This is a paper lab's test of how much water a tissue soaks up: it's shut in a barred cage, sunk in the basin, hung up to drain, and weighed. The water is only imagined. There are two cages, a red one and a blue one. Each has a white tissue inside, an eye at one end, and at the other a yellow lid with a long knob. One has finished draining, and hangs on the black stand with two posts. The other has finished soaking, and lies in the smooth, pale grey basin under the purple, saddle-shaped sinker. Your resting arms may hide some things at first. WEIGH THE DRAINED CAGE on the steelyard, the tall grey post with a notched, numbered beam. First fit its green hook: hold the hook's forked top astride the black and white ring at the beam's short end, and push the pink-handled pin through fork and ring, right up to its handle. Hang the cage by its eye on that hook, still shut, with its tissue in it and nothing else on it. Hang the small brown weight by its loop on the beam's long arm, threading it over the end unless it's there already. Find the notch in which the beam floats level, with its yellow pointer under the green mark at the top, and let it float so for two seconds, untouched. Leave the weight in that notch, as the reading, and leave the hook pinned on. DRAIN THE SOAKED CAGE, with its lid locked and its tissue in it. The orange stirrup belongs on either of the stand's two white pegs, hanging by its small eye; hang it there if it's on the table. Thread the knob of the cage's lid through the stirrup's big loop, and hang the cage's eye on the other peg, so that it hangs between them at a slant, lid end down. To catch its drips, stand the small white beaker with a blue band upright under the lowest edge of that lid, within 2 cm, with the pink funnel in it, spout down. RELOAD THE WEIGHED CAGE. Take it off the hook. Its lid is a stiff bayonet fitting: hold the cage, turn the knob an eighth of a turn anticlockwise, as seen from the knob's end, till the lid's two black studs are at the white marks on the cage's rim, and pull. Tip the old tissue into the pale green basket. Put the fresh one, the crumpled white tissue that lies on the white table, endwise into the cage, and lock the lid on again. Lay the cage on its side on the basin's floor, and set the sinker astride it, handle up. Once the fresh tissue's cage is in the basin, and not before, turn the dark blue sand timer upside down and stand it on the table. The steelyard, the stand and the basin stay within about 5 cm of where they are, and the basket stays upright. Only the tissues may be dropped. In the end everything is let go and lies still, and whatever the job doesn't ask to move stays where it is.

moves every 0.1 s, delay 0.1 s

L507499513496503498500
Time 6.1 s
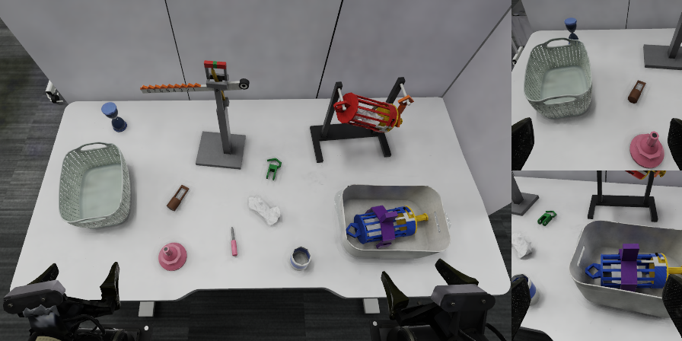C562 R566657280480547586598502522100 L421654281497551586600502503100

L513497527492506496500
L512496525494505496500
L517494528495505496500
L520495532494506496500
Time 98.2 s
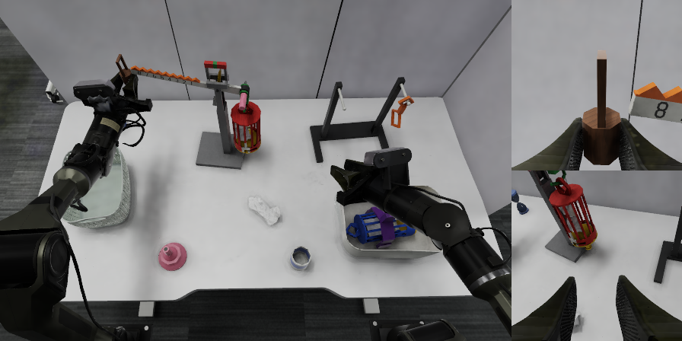C562 R540651327451547573586516548029 L425644384511508599599499489024

R514511495505501491500
R512509496504501493500
R510509497503501494500
R509509497502500494500
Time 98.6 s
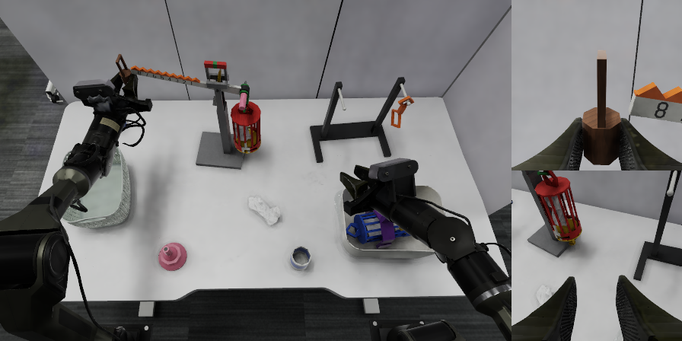C562 R543652326454547576588508548029 L425644383511508599599499489024

R508508497502500495500
R508508497502500495500
R508508496502501495500
R506507498501501496500
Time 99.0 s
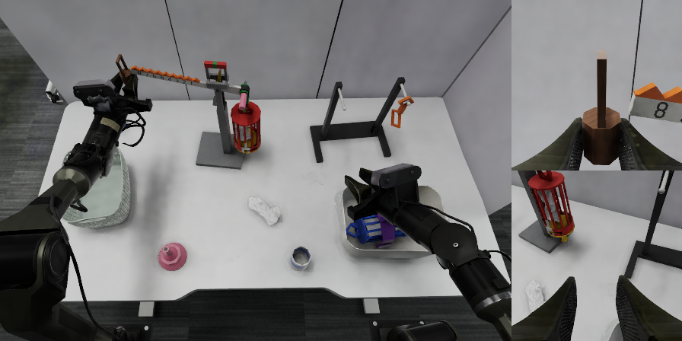C562 R546654325457546577588503547029 L425644383511508599599499489024

R503506499
R501505499
R501505499
R501505499
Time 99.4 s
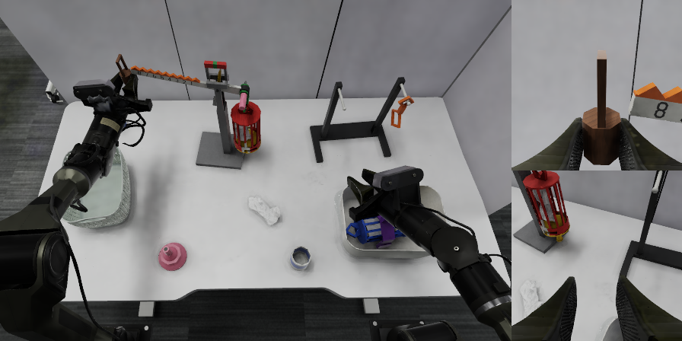C562 R547654325458546578589502546029 L425644383511508599599499489024

R501506499
R500505499
R500503500
hold
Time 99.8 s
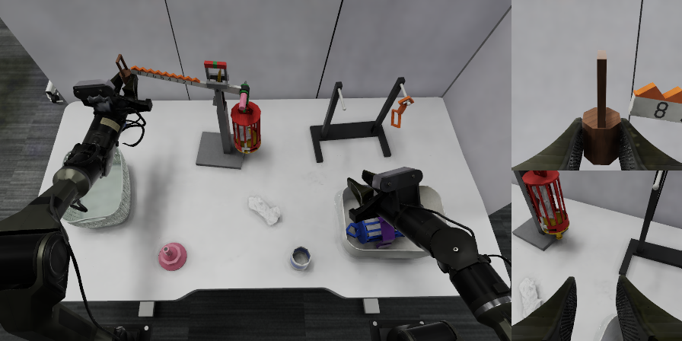C562 R547655325458547578589502546029 L425644383511508599599499489024

hold
hold
L504501499500499500490
L509503497499498500490
L513504497
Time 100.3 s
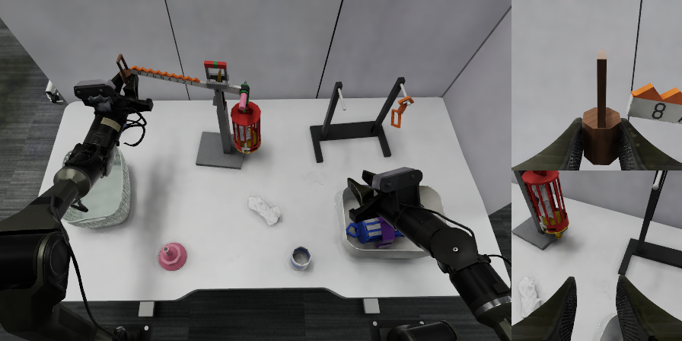C562 R547655325458547578589501546029 L427644383510508599599499490024

L513506496
L513506497
L514506497
L516506497
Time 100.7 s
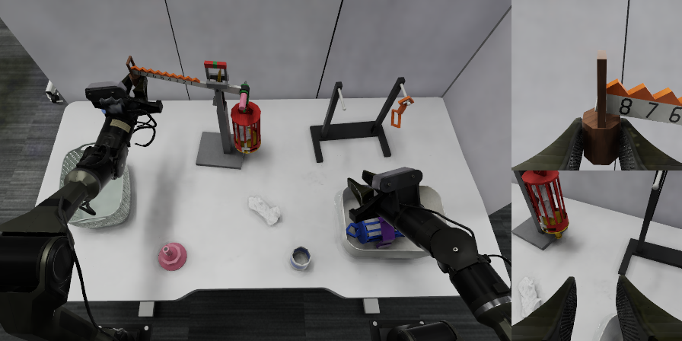C562 R547655325458547578589501546029 L433645382510508599600499490024

L517506497
L518506497
L519505498
L519505498
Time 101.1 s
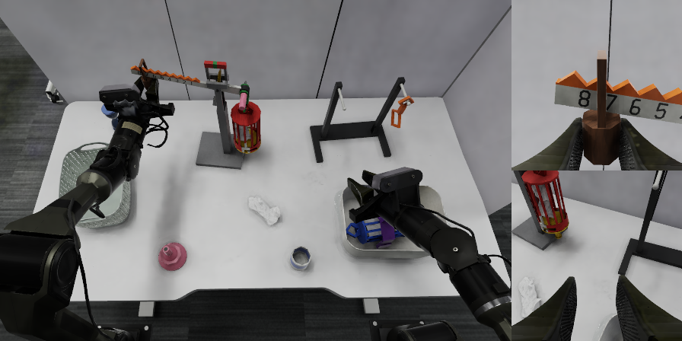C562 R547655325458547578589501546029 L439646382510509599599499490024

L519506498
L518507498
L517509499
L511508500
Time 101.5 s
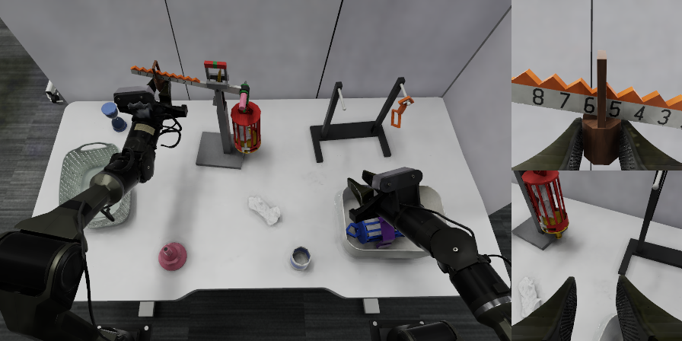C562 R547655325458547578589501546029 L446646380510508599599499490024

L505507501
L499510502
L498515502
L497520502
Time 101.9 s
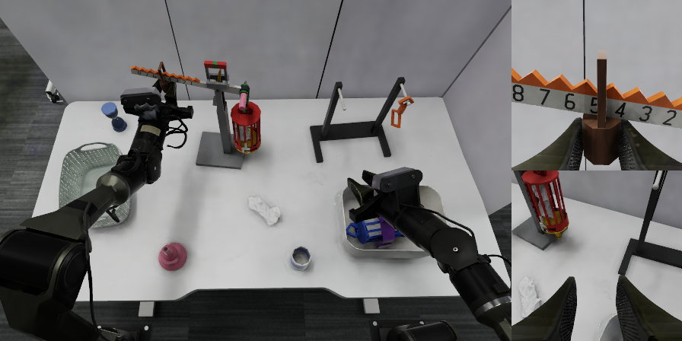C562 R547655325458547578589501546029 L447647381510508599600499490024

L497524502
L497525502
L497525501
L497520501
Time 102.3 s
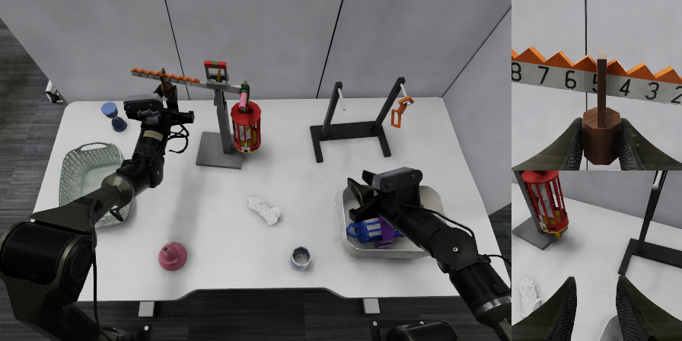C562 R547655325458547578589501546029 L446652381509508599600499491024

L498515501
L499510501499500501520
L499508501499500501520
L499508501499500501515
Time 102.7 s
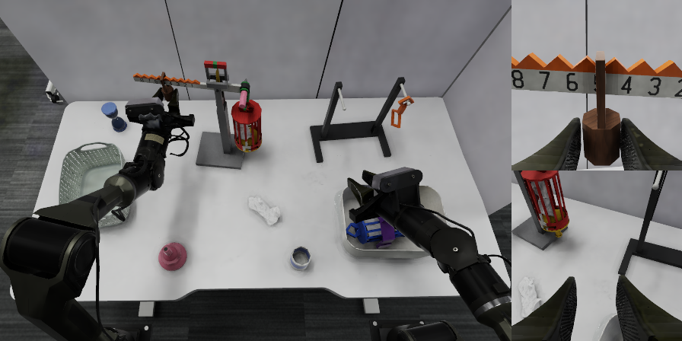C562 R547655325458547578589501546029 L446655381509508599600499491042

L499507500
L499505500
L499503500
hold
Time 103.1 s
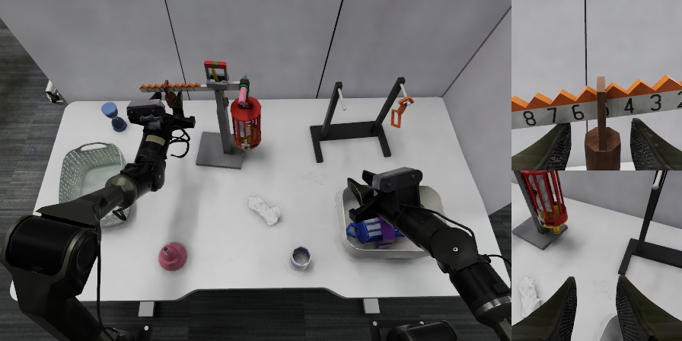C562 R547655325458547578589501546029 L446656381509509599600500491043

L499500495
L499499490
L499498488
L499493491
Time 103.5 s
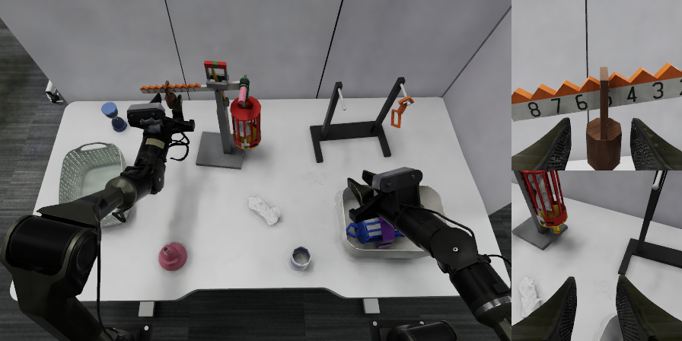C562 R547655325458547578589501546029 L445658378509511599600500491043

L499491492
L499491492
L499491490
L499491490
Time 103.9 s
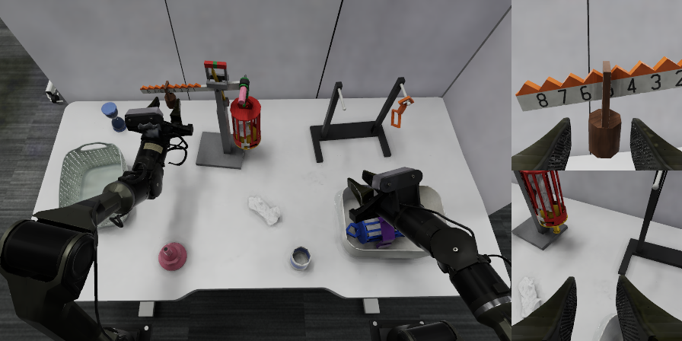C562 R547655325458547578589501546029 L445658376509510599600500491043

L500491492
L501492495
L501492497
L502492498
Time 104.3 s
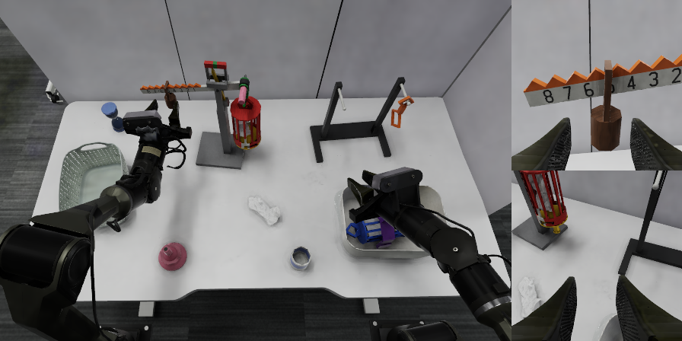C562 R547655325458547578589501546029 L444658375509510599600500491043

L502492498
L502492498
L502494499
L501497499
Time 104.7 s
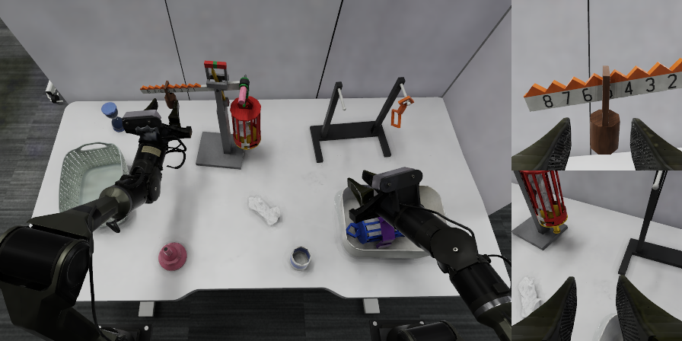C562 R547655325458547578589501546029 L445656374509509599600500491043

hold
hold
hold
hold
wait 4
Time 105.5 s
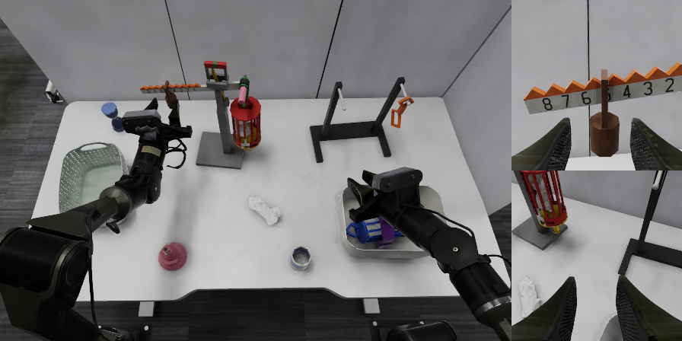C562 R547655325458547578589501546029 L445656374509508599600500491043

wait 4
L502507503
L502512506501501499500
L502513506
L503513509
L503511510
L503509512501502500500
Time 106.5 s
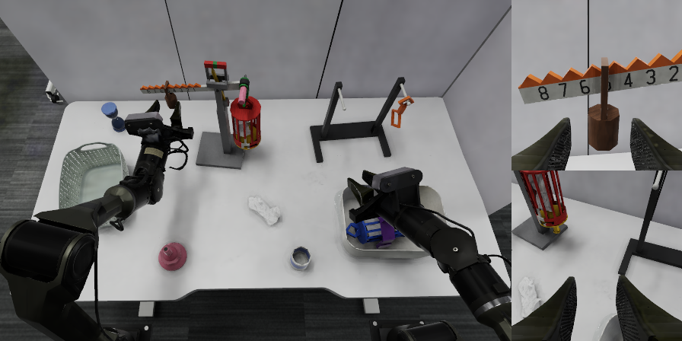C562 R547655325458547578589501546029 L445660376509508599600499491043

L502505510
L502502510
L501500511
L500500513
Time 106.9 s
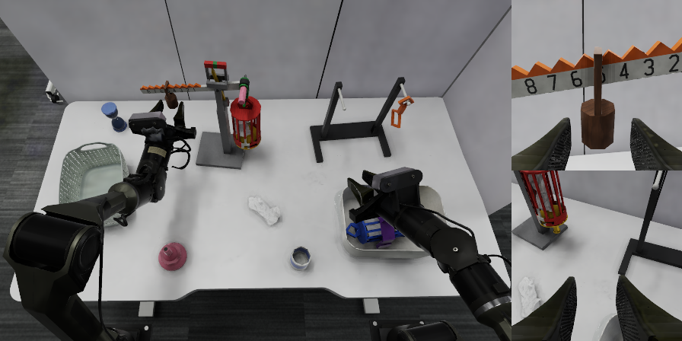C562 R547655325458547578589501546029 L447661378511507599599498489043

L500501512
L500503509
L500504506
L500505505
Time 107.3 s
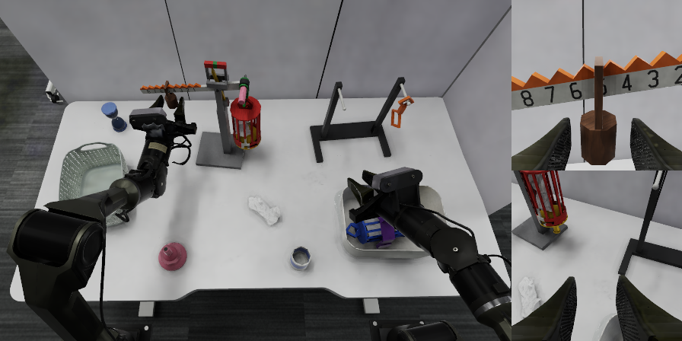C562 R547655325458547578589501546029 L447660380511506599599498489043

L500505505
L500504505499500500494
L500504504499500500494
L500502502499500500460
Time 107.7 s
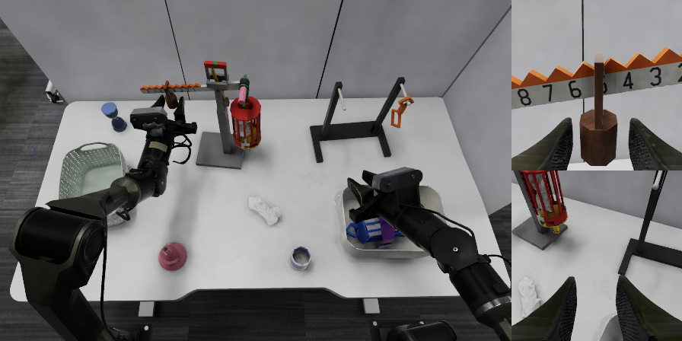C562 R547655325458547578589501546029 L447661381511507599599498489038

L500501501500500500462
L500501501500500500475
L500500500500500500475
L500500500500500500475
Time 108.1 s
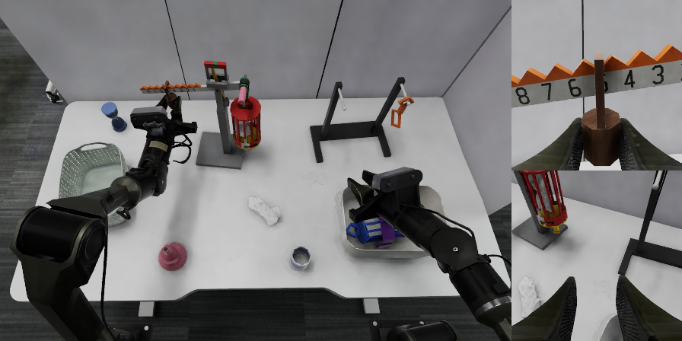C562 R547655325458547578589501546029 L447661381511507599599498489024

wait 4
L500494500
L500487499500500501490
L500481499
L500475498500499502490
L500471498
L500470498
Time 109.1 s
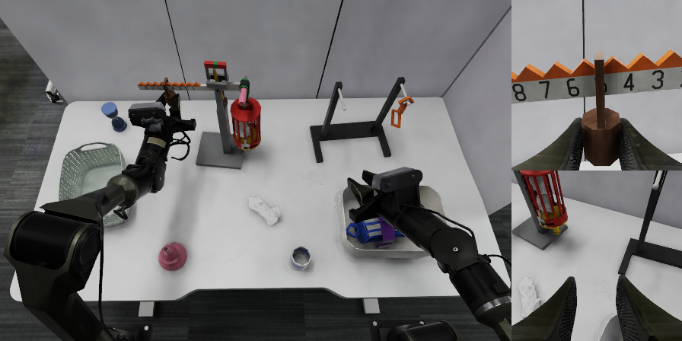C562 R547655325458547578589501546029 L446656381510509599599500490024

L502471498501499502490
L502472497
L502479497
L502486498
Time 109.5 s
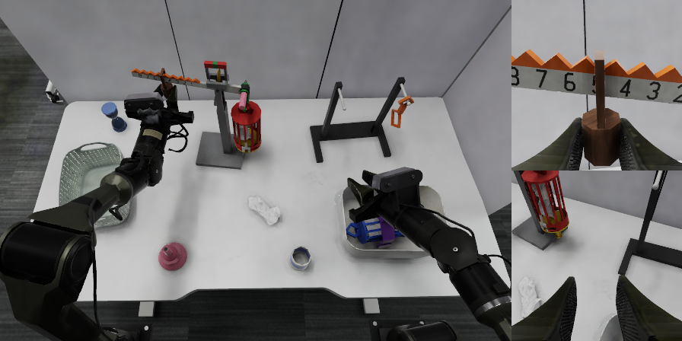C562 R547655325458547578589501546029 L446651381510510599600501490024

L510491497
L518494496
L525495495
L527496496
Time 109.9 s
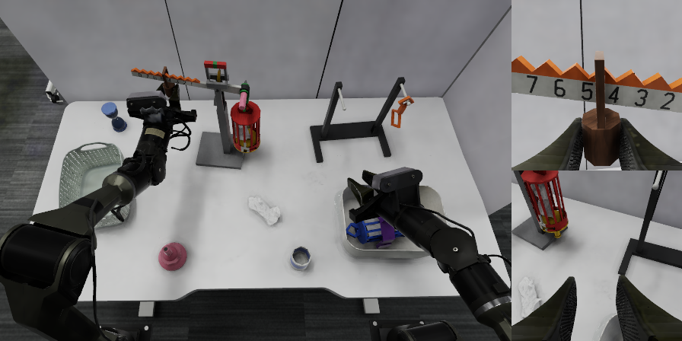C562 R547655325458547578589501546029 L450650380510511599600501490024

L517496498
L508496499
L501498500
L498500500503499500490
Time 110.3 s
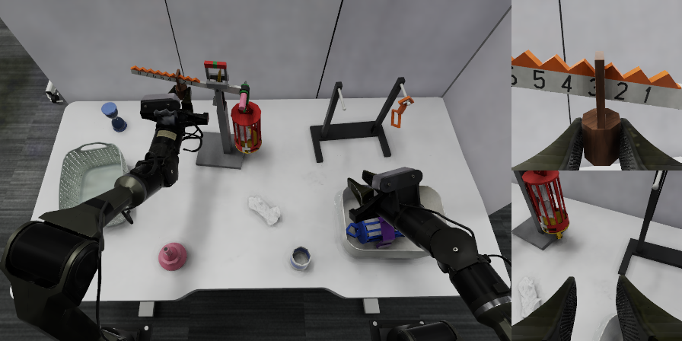C562 R547655325458547578589501546029 L455651380510511599599501490024

L498504500
L497508500
L497512499
L498516498
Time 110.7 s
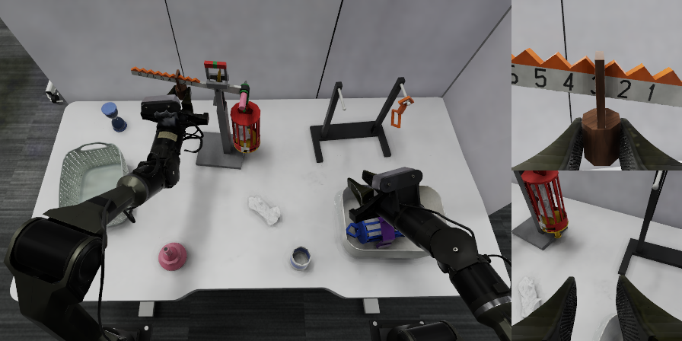C562 R547655325458547578589501546029 L454653380509508599600501490024

L499513498
L499508498
L499503498500500500520
L499501498501500500520
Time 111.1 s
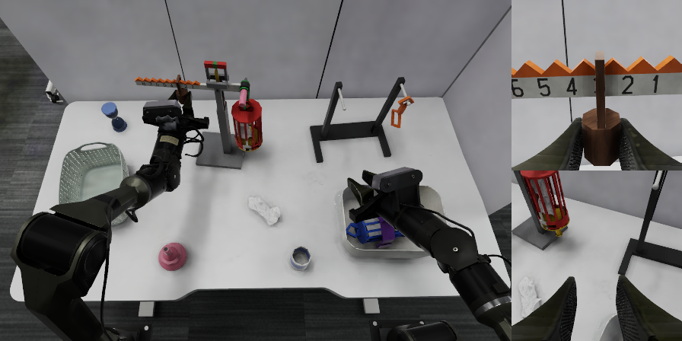C562 R547655325458547578589501546029 L454656380510509599600501490028

L500501497501500501515
L499501497
L499501498
hold
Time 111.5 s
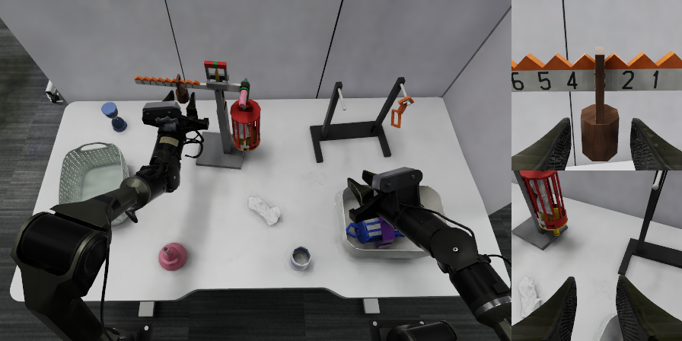C562 R547655325458547578589501546029 L454656380509508599600501490043

hold
L500499494
L499499490
L499498489
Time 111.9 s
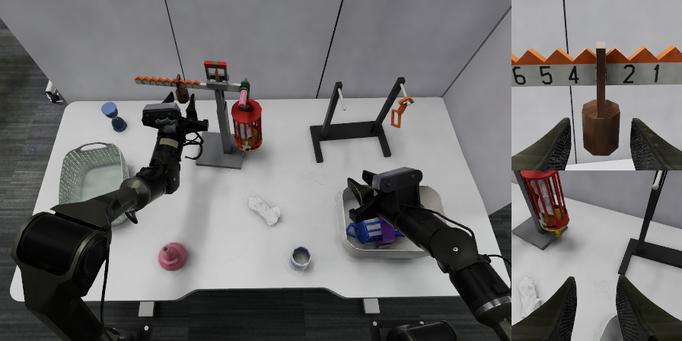C562 R547655325458547578589501546029 L453658379509509599600502491043

L499493491
L500491492
L501491491
L501492490
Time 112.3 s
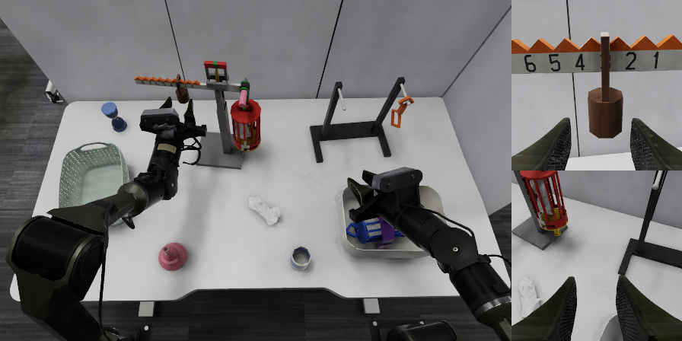C562 R547655325458547578589501546029 L453658376509509599600502491043

L501492490
L501493492
L501493495
L501493497
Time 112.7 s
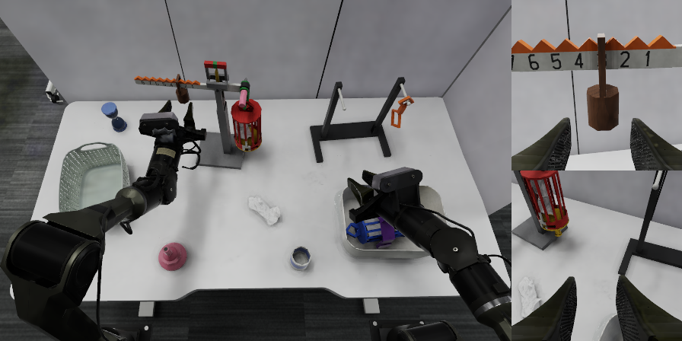C562 R547655325458547578589501546029 L453657374510509599599502490043

L500493498
L501493498
L500494498
L500495499
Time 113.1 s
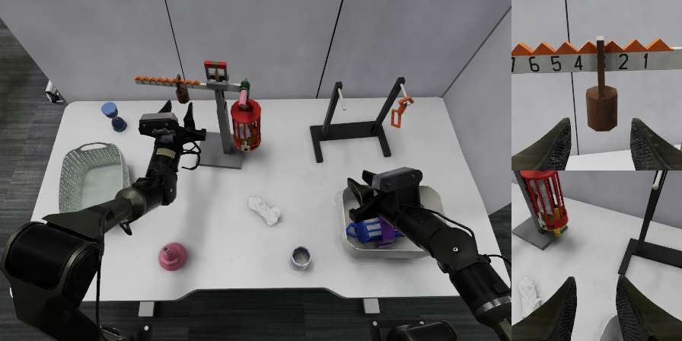C562 R547655325458547578589501546029 L453656373510508599599502490043

L500497499
hold
hold
hold
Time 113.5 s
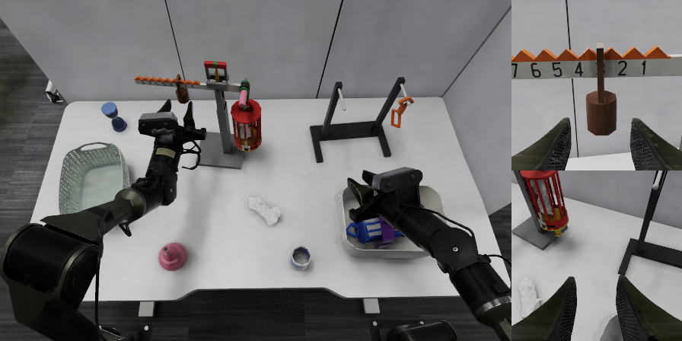C562 R547655325458547578589501546029 L453656373509508599600502490043

hold
hold
hold
hold
hold
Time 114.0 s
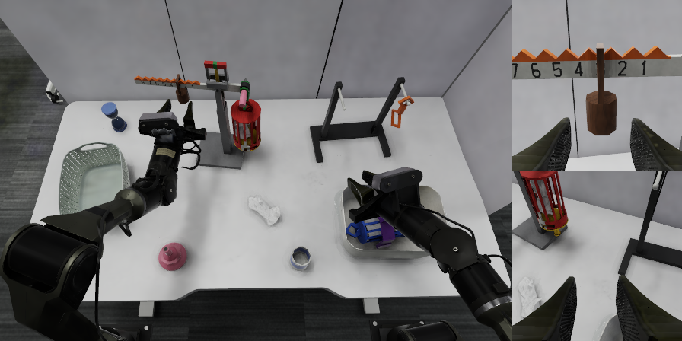C562 R547655325458547578589501546029 L453656373509508599600502490043

hold
hold
hold
hold
hold
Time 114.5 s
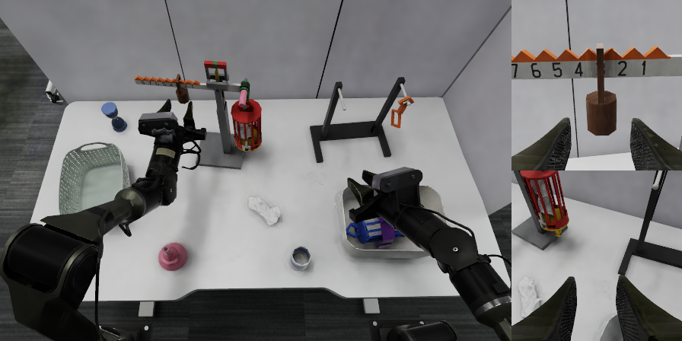C562 R547655325458547578589501546029 L453656373509508599600502490043

hold
hold
hold
hold
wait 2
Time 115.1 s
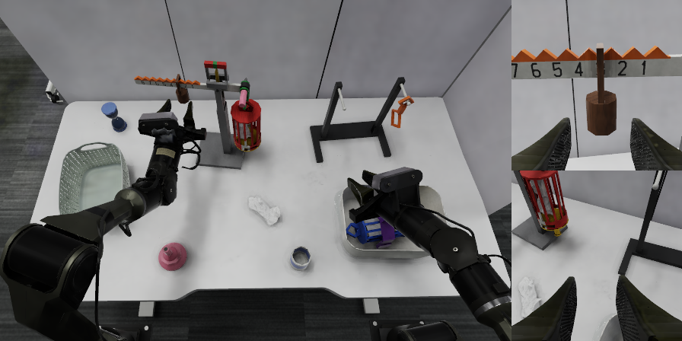C562 R547655325458547578589501546029 L453656373509508599600502490043

hold
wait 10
L499500487498500499500
L498499473
L500503468491503498500
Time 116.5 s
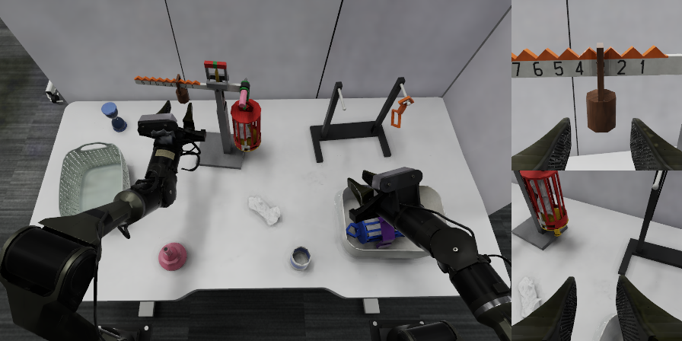C562 R547655325458547578589501546029 L453655369510509599600501490043

L502507470484505497500
L505511471479507496500
L506515470476507496500
L505517465477508496500
